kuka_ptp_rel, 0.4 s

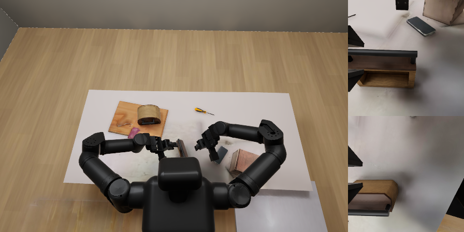R joints 89 -129 -58 -111 42 -35 32, 292 -138 178, -9 29 -95, -29 91 30, 24. L joints 110 127 67 -116 -31 0 -22, 307 27 163, 13 -63 -76, -26 72 -64, 33. Camera 6 3 1375, 40 2 -92, 1 -100 -2

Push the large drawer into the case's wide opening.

R: PTP_REL {A1 -3.43, A2 7.69, A3 1.60, A4 -0.91, A5 4.36, A6 -6.15, A7 -3.87}
R: GRIP(25.4)
L: PTP_REL {A1 -1.85, A2 8.52, A3 -2.86, A4 -4.72, A5 0.13, A6 15.53, A7 -13.19}
L: GRIP(33.4)
